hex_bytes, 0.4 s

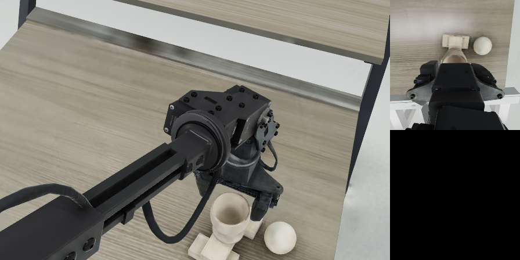R 44 483 269, 0 100 0, 90 0 -43, 56. Camera 593, 0 80 61, 100 0 0

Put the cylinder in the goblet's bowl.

A927C38A180681273D000
